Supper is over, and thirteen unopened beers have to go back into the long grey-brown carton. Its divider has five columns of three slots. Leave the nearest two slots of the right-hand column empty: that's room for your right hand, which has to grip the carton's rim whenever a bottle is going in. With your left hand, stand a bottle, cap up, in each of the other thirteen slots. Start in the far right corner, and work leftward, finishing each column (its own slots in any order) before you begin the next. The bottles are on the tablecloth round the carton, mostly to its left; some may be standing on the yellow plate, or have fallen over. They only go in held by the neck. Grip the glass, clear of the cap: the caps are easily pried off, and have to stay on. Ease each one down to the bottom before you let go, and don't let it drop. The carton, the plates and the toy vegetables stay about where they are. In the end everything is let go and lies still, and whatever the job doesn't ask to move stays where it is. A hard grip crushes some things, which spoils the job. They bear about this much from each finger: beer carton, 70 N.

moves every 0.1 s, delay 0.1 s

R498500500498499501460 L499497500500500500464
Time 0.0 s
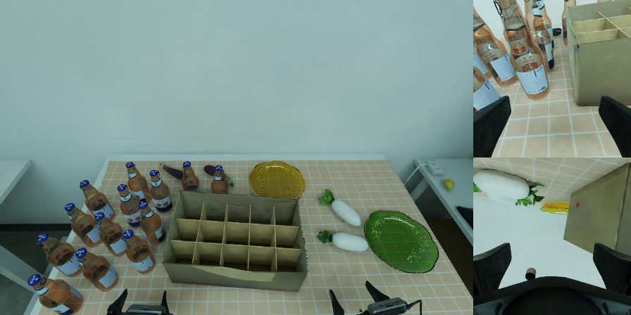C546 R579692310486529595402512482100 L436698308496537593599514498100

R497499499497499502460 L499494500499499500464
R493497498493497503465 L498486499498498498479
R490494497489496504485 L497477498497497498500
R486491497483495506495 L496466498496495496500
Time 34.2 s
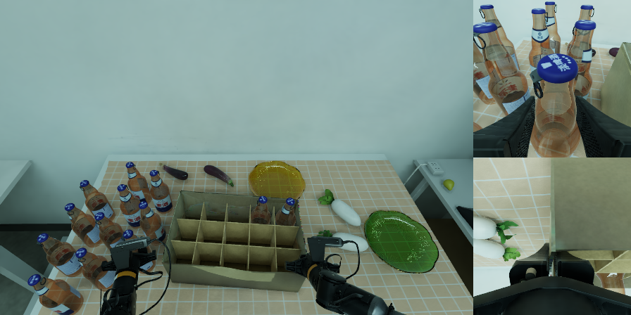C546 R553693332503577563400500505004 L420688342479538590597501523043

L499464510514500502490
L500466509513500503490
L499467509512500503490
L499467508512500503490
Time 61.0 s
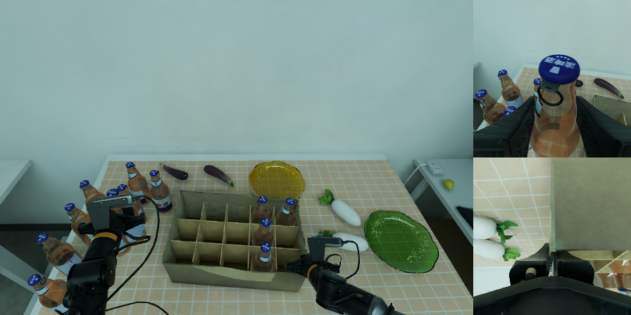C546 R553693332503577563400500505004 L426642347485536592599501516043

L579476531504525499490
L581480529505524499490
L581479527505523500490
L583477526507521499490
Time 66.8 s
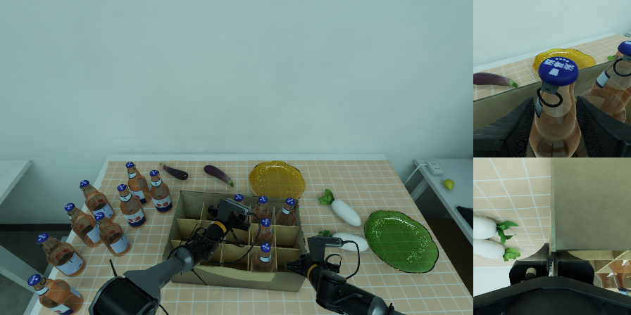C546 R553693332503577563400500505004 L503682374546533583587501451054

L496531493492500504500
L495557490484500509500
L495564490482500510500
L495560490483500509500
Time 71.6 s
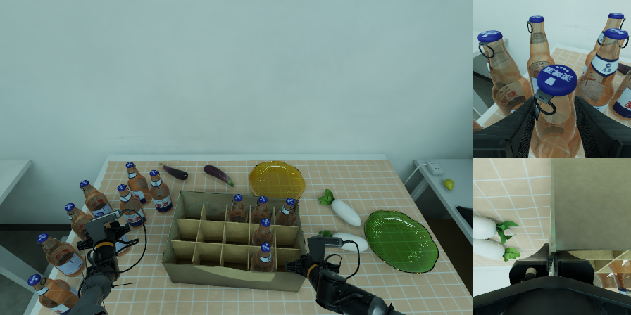C546 R553693332503577563400500505004 L392687358459537583590501544042

L500500500501499499460
L500500500501499499460
L499480504507500503490
L498461507514500506490
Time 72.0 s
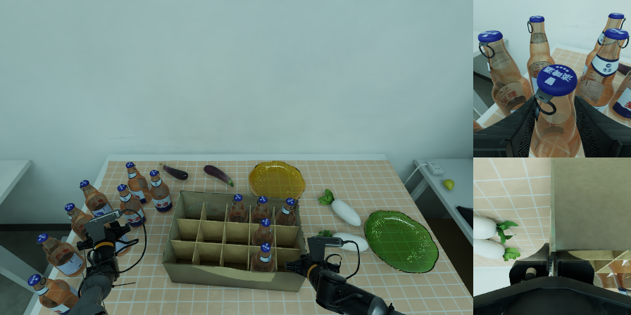C546 R553693332503577563400500505004 L392687358459537583590501544041

L498463507513500505490
L498465506512500505490
L498466506512500505490
L499466506512500505490
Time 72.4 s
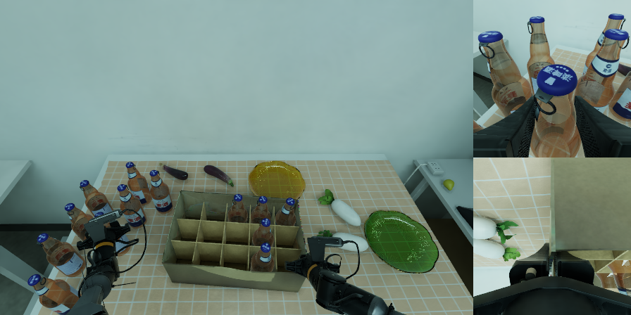C546 R553693332503577563400500505004 L392687358459537583590501544041

L499465506512500505490
L499466506512500505490
L506451504508502504490
L514437501505504502490
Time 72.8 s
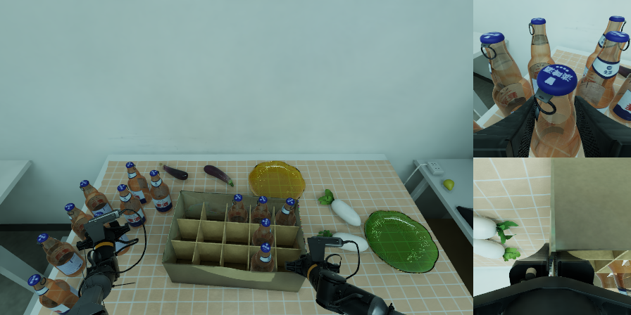C546 R553693332503577563400500505004 L392686358458536583589501545041

L527424500503507501490
L537417500503509501490
L547415499504512502490
L551417498504513502490
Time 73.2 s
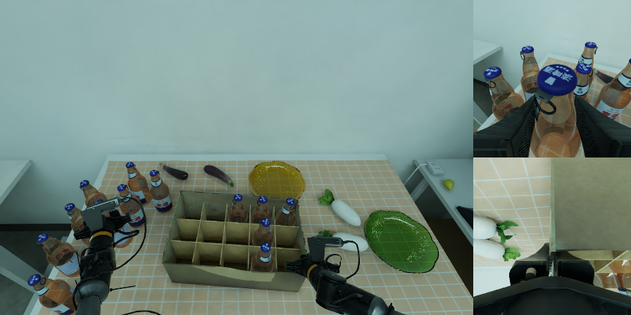C546 R553693332503577563400500505004 L400668358464537586592500539041

L557422496504515502490
L561425495504517502490
L568434494504520502490
L573442494504521501490
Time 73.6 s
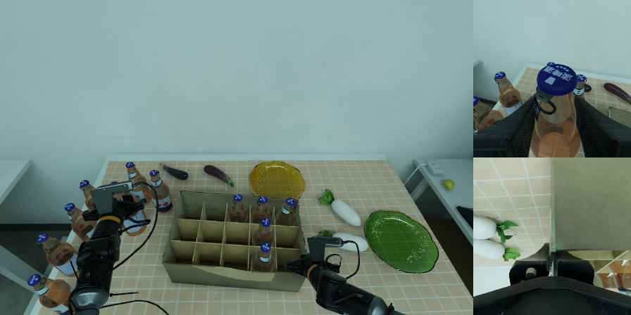C546 R553693332503577563400500505004 L419647359480537591598500522041

L579457493505524501490
L582468492505525500490
L582476492505525500490
L583480491505525500490
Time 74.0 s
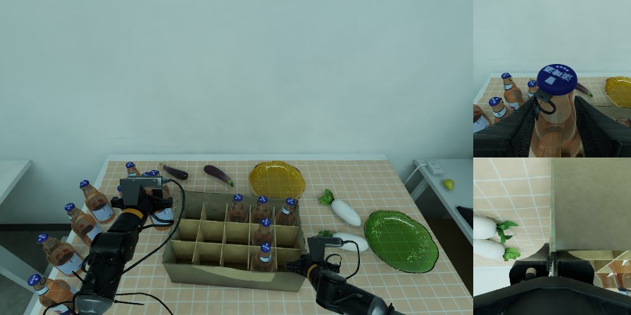C546 R553693332503577563400500505004 L446639357505537593600500494041

L583479492506525500490
L583479493506524499490
L582481495505523499490
L581483495505522499490
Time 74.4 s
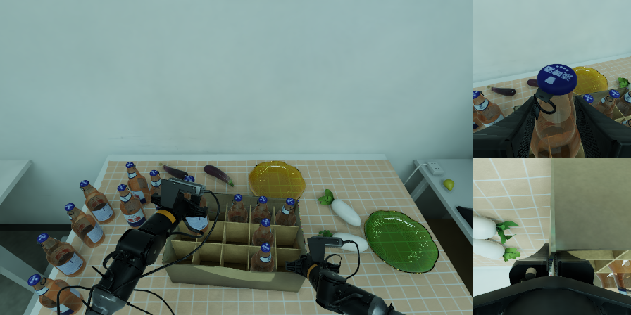C546 R553693332503577563400500505004 L474639354532539587594500466041

L570486495506518499490
L560489496506515499490
L540492497505510498490
L524493499505506498490
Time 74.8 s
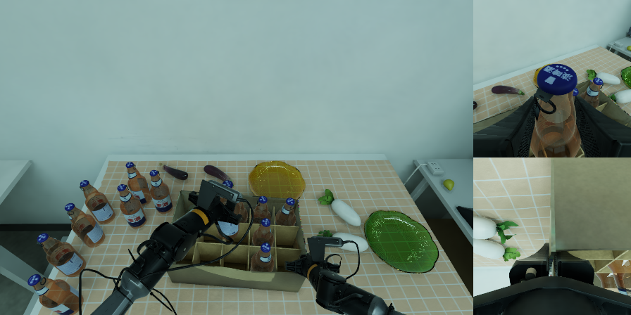C546 R553693332503577563400500505004 L497643352548541577585499447041

L511488500506503498490
L504484500506501498490
L502482500506500498490
L501482500505500498490
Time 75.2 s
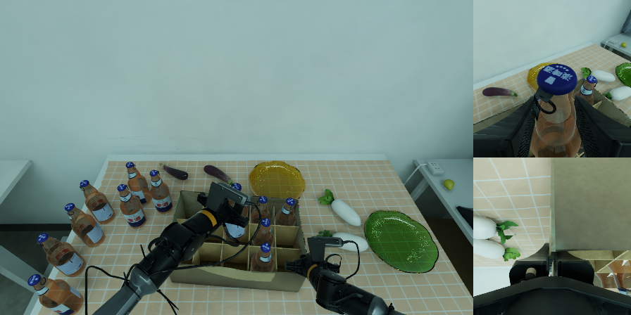C546 R553693332503577563400500505004 L501645352550541576583500445041

L501482500505500497490
L501482500505501497490
L501483500505501498490
L500485500504500498490
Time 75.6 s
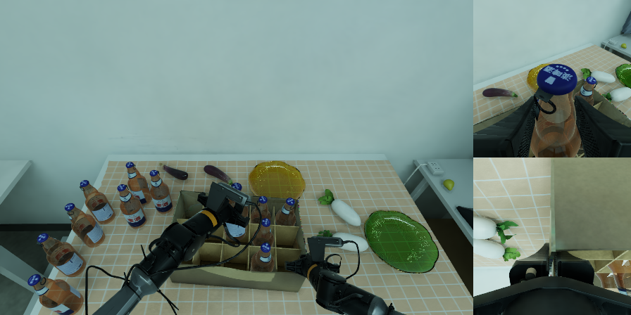C546 R553693332503577563400500505004 L501645353551540576583500444041

L500488499503500498490
L499492499
L499496499
L500498499
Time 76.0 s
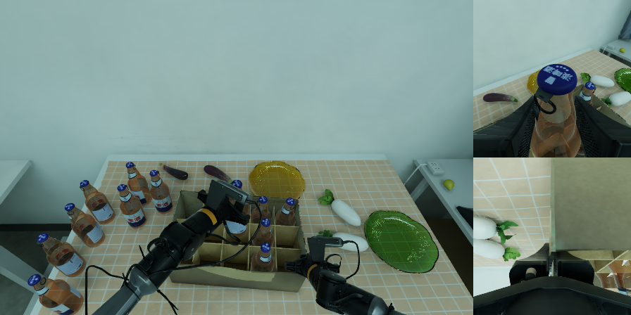C546 R553693332503577563400500505004 L502642353551537577583501444041

hold
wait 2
L500501500
L500503500
L501508500
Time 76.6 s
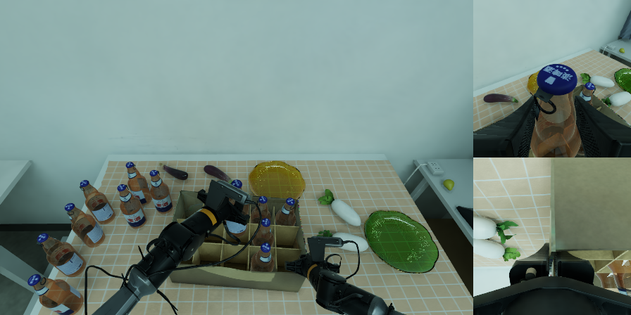C546 R553693332503577563400500505004 L501641353552537577583501444041

L501514500501500500490
L501521501
L500526501
L500528501
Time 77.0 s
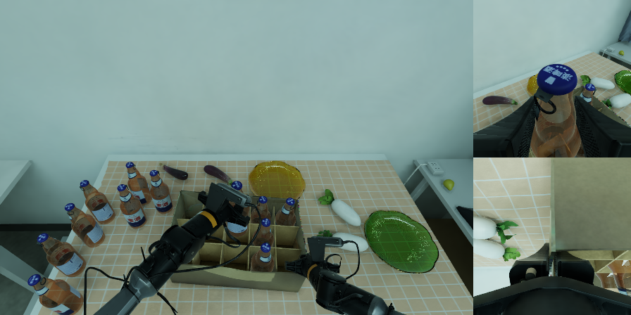C546 R553693332503577563400500505004 L502643353552534578583501444041

L500527501
L500529501
L500532501
L501542502
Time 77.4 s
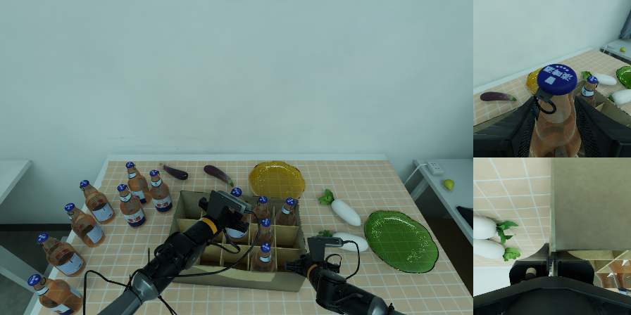C546 R553693332503577563400500505004 L502650353552534578583501444041

L501551502
L502559503
L501563503
L501559502
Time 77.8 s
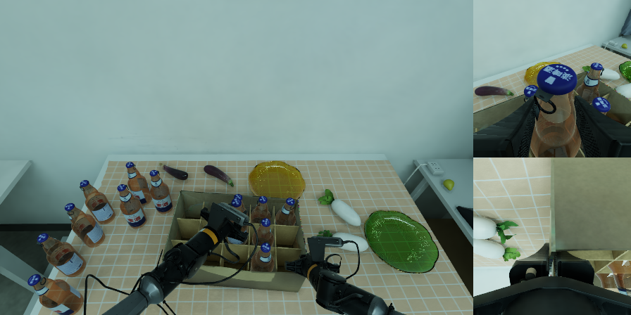C546 R553693332503577563400500505004 L502663353552534578583501444041

L500552501
L500541501
L500533501
L500527500
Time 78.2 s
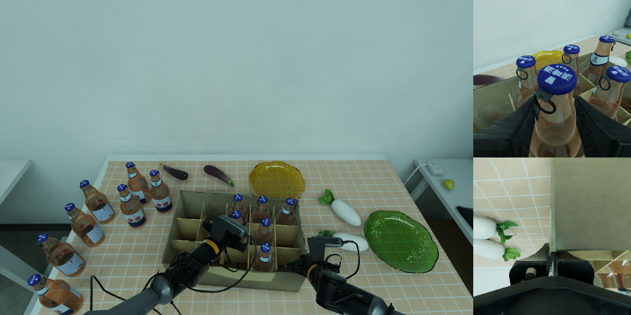C546 R553693332503577563400500505004 L502678353552535578583502444041

L499524499497500500490
L499523498496500501490
L498522497496500502490
L497519497496500503524
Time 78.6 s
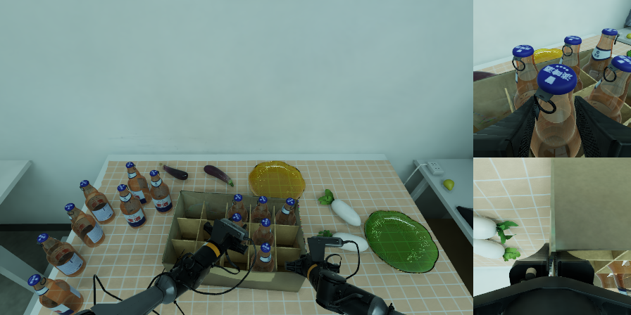C546 R553693332503577563400500505004 L502681353552534578583501444041

L497517497497500502524
L497515497497500502520
L494539494490500507500
L493561492483500512500
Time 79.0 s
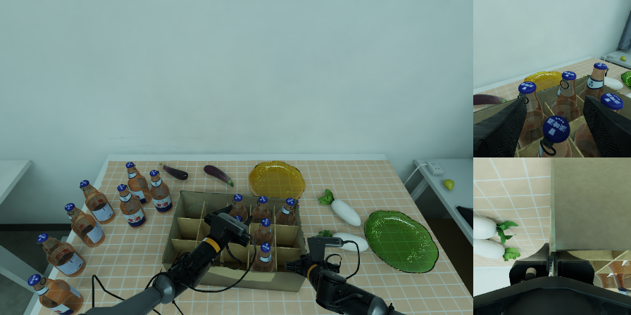C546 R553693332503577563400500505004 L504669356555518582583501444064

L492565492482500513500
L492561492483499512500
L490548488485499510500
L489529485489500507500
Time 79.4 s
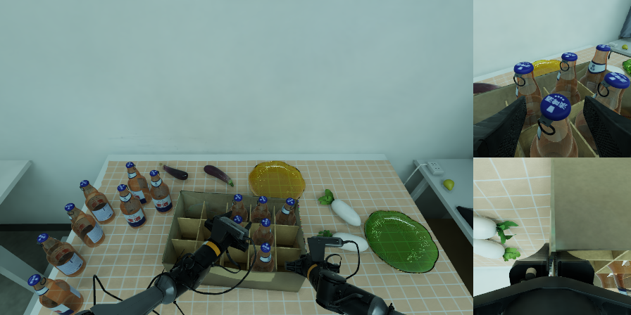C546 R553693332503577563400500505004 L503678354554529579582501443064

L485507480494500504500
L482491475497500502500
L476487480498497502500
L470489486498495502500
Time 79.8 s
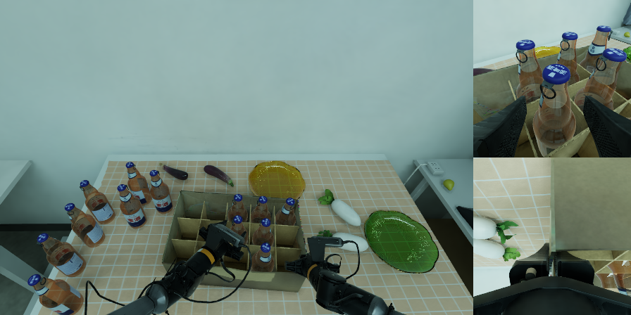C546 R553693332503577563400500505004 L498680348553535578583501444064

L455497498497489502500
L441503507497484501500
L430508517497480501500
L423510522497477501500
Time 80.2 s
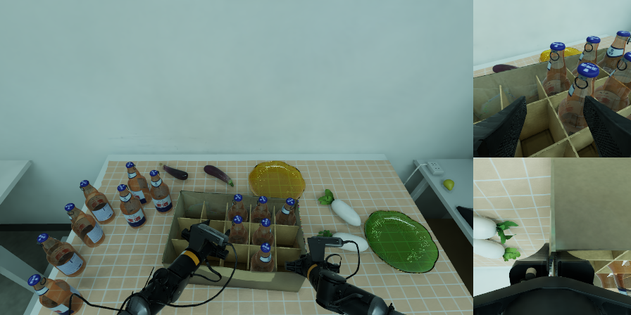C546 R553693332503577563400500505004 L483677348542535584589501455064

L422511525497476500500
L422510525498476500500
L422508525499476500500
L421508525498476500500
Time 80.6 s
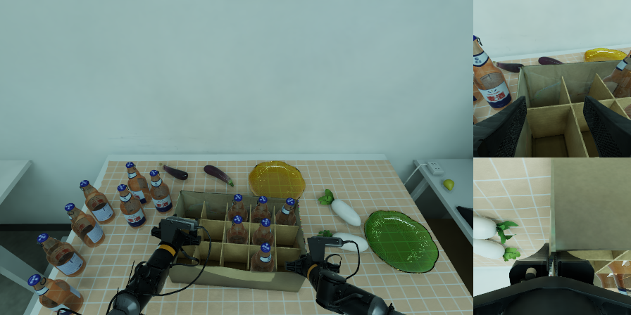C546 R553693332503577563400500505004 L457679357517536592598500482064

L420503523499477500500
L419496522500477500500
L420494521500478500500
L421494521500479500500
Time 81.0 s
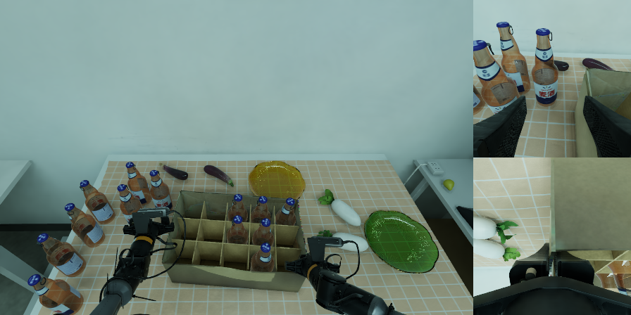C546 R553693332503577563400500505004 L430681365492537593600501509064

L432499522499483500500
L442505522499486500500
L463508519499492500500
L478508516499495500500
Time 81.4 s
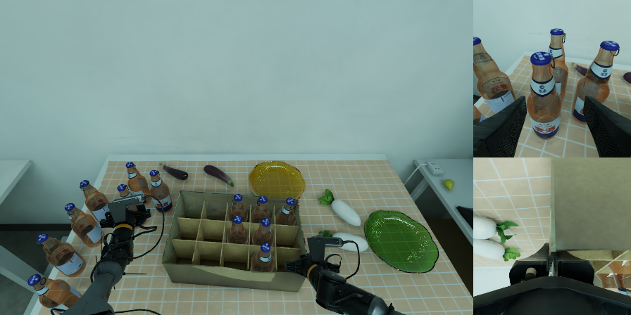C546 R553693332503577563400500505004 L409681372474537589596501527064

L489504510
L495500506
L497498502
L497498501
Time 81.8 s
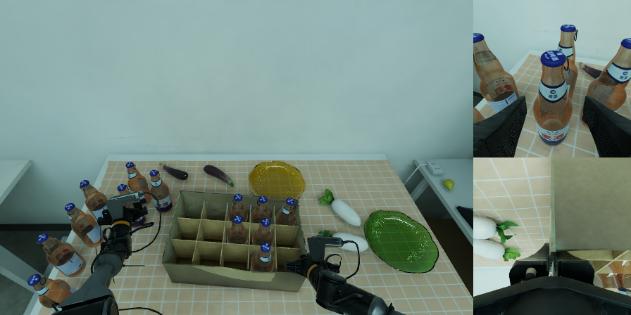C546 R553693332503577563400500505004 L405683375472538588596501529064

L498498501
L498498501
L498499501
hold
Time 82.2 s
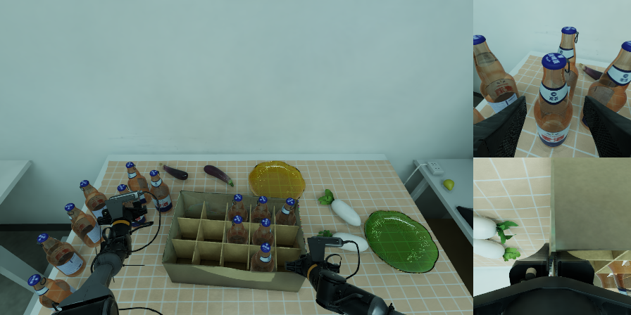C546 R553693332503577563400500505004 L405683375472537589595501530064

hold
hold
hold
hold
hold
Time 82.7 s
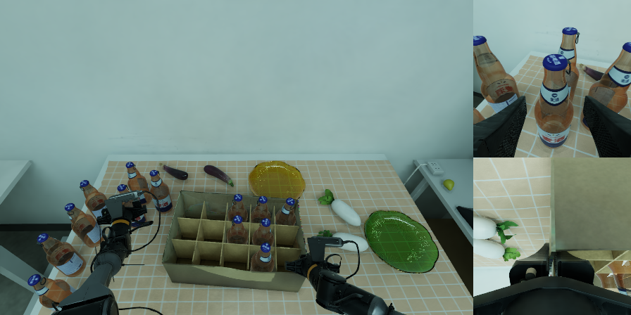C546 R553693332503577563400500505004 L405683375472537588595501530064

hold
hold
L498502507
L496503513
L494506520
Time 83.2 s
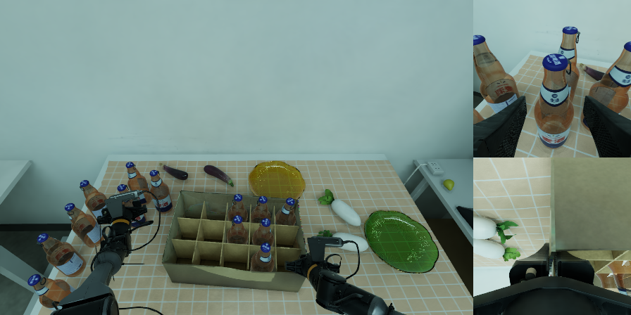C546 R553693332503577563400500505004 L404683377472537588595501530064

L492507524
L493506521
L494505518
L497502512
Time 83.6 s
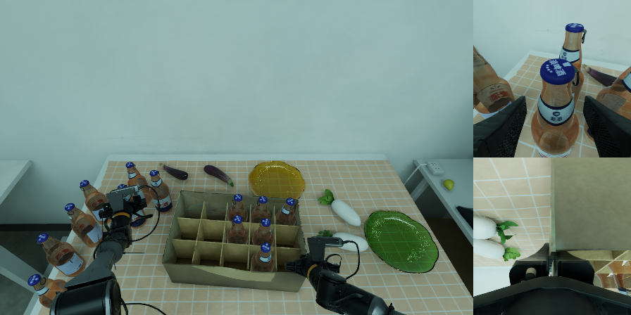C546 R553693332503577563400500505004 L402686384471538588595501531064

L499500508
L500498504502501500460
L501498502502501500460
L501497501502501500460
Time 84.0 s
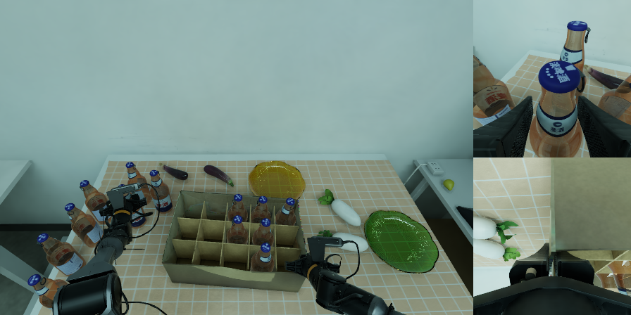C546 R553693332503577563400500505004 L401688386471539588595501531046

L500497501502500500460
L501497501502500500460
L500497501502500500460
L500474504510501503490
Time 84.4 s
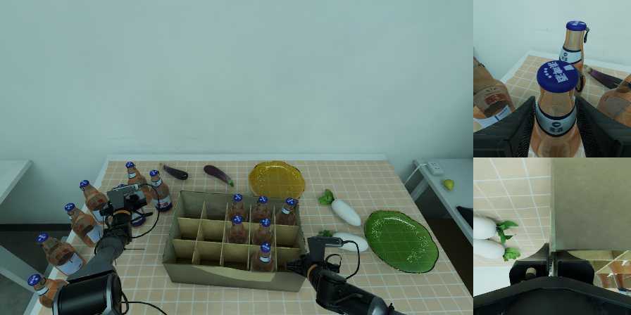C546 R553693332503577563400500505004 L401688386472539588595501530043

L500450508517501505490
L499454507516500504490
L500457507514500504490
L500457506514501504490
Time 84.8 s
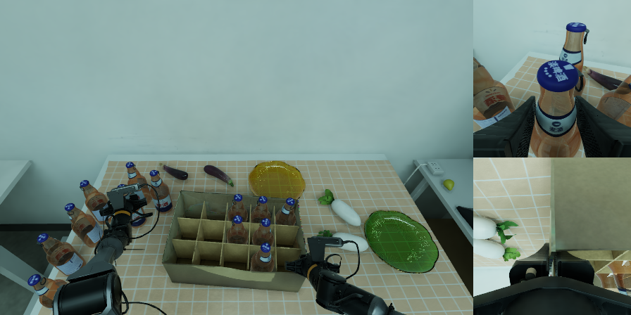C546 R553693332503577563400500505004 L401687386472537588595501530043

L500457506513501504490
L500457506513501504490
L500457506513501504490
L507443500510501503490
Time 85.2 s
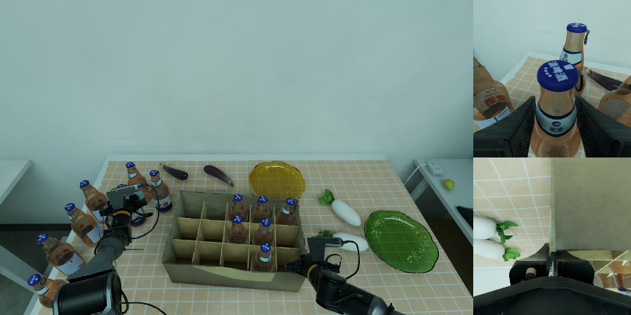C546 R553693332503577563400500505004 L401687386472537589595500530043

L513430494506502502490
L523418484504504502490
L531413478503505501490
L538416471503507501490
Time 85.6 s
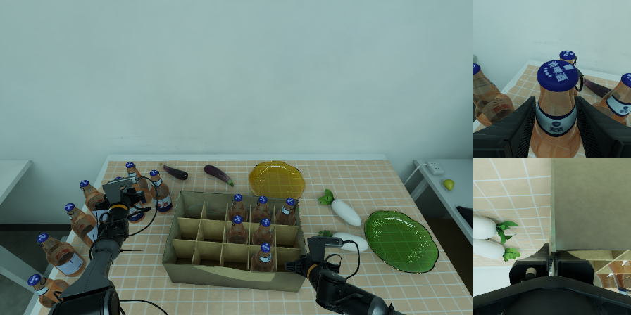C546 R553693332503577563400500505004 L404672383473536589596500529042

L543420467503508501490
L547427461503510501490
L551433457502511501490
L557445453502514501490
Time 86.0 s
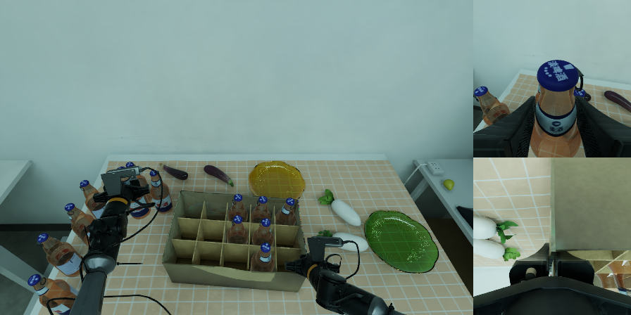C546 R553693332503577563400500505004 L418650372481536591598500520042

L562456451503516500490
L567470452503520500490
L571482454502522500490
L576491460501525500490
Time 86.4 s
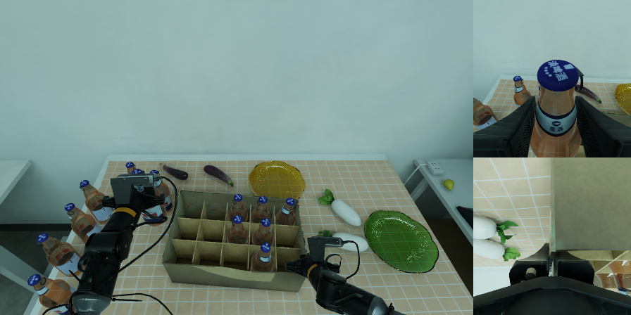C546 R553693332503577563400500505004 L439637357499534594600500501042

L579495464500527500490
L579495468501528500490
L579492469502528500490
L580492471502528500490
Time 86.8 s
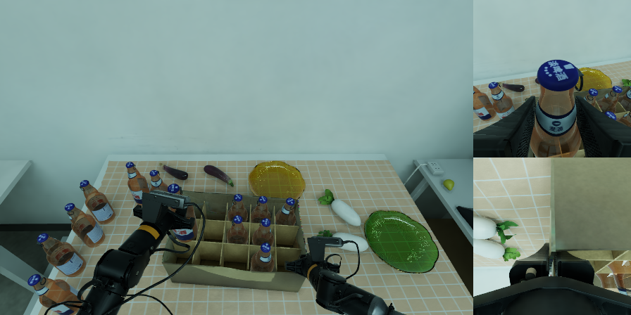C546 R553693332503577563400500505004 L466637345528536589595499470042

L580494472502528500490
L571498478501524500490
L563500483502520500490
L544501490502513500490
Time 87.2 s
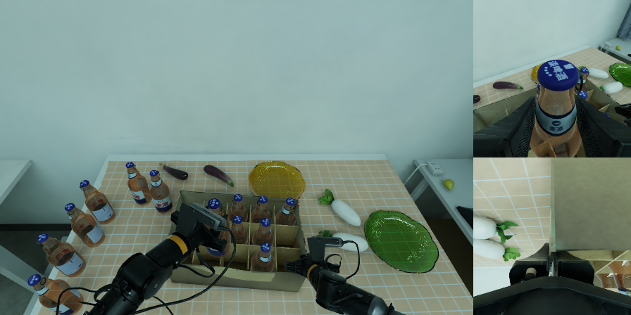C546 R553693332503577563400500505004 L490640335553538576582499443042

L529502495503508499490
L514498499503504499490
L507495502503502499490
L504493502503501499490
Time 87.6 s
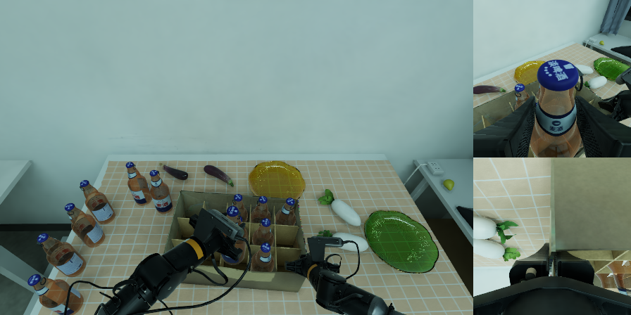C546 R553693332503577563400500505004 L499643332559539570577499436042

L503492502503501499490
L503492502
L503492502
L503493502
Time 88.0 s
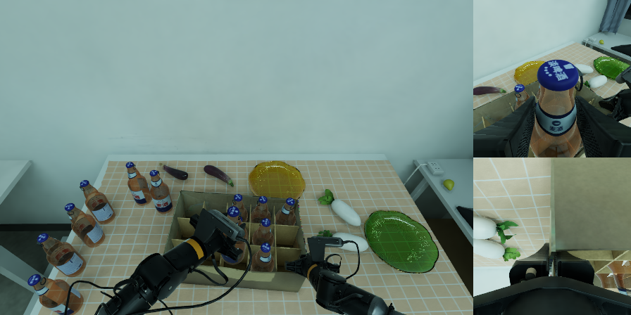C546 R553693332503577563400500505004 L499643332560539570576500435042

L502494501
L501494501
L500495500
L500496500
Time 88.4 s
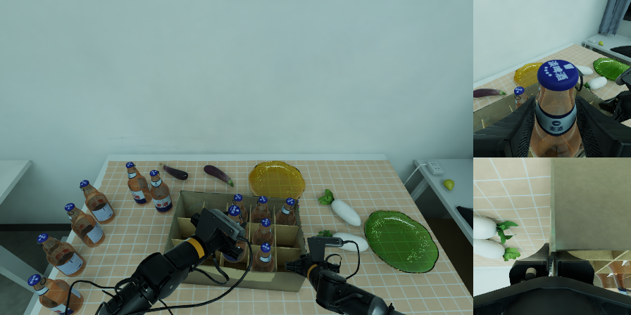C546 R553693332503577563400500505004 L500642333560537570576501435042

hold
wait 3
L501502500
L501504501
L501510501
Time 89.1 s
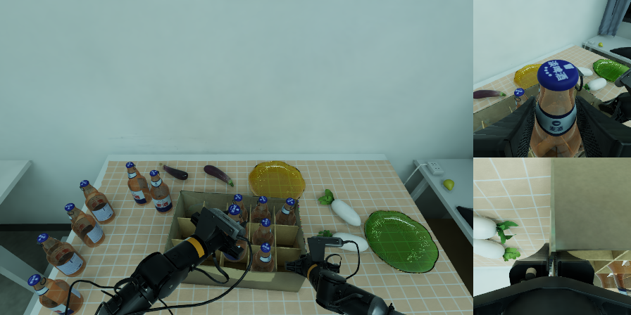C546 R553693332503577563400500505004 L500641333561537571576501435042

L501516501
L501524501
L501529500
L501529500
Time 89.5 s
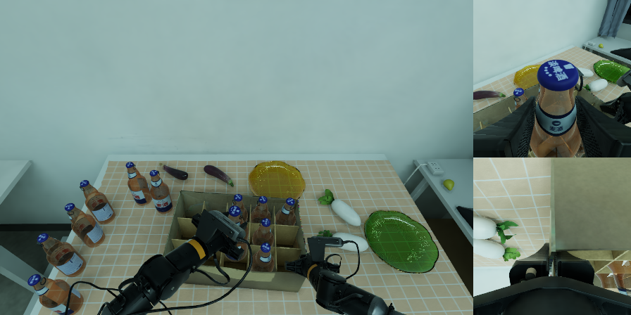C546 R553693332503577563400500505004 L500644333561535571576501435042

L501528500
L501528499
L501530499
L501540500
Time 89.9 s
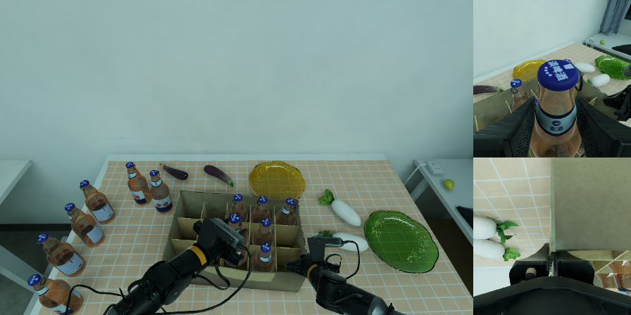C546 R553693332503577563400500505004 L500652333560536571576501435042

L502548500
L502555499
L502559499
L502553498
